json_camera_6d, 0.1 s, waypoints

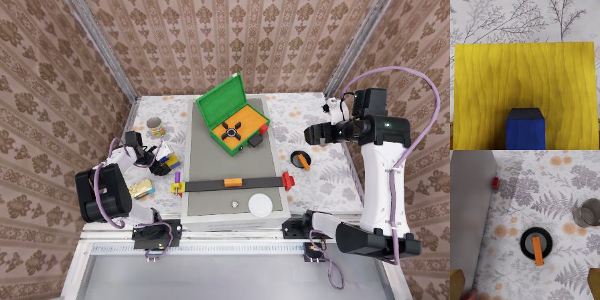R 331 -61 651, -10 -7 99, 98 -20 8, 93. L -280 57 903, 40 17 90, 54 75 -38, 74. Camera 845, -3 -50 -87
{"right": {"position": [0.331, -0.061, 0.651], "rotation": [-0.193, -0.977, -0.093, 0.976, -0.200, 0.081], "gripper": 0.093}, "left": {"position": [-0.280, 0.057, 0.903], "rotation": [0.737, -0.644, -0.208, 0.544, 0.746, -0.383], "gripper": 0.074}}

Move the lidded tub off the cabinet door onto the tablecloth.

{"right": {"position": [0.331, -0.060, 0.651], "rotation": [-0.197, -0.976, -0.087, 0.976, -0.204, 0.081], "gripper": 0.093}, "left": {"position": [-0.274, 0.063, 0.914], "rotation": [0.716, -0.658, -0.233, 0.537, 0.732, -0.419], "gripper": 0.055}}
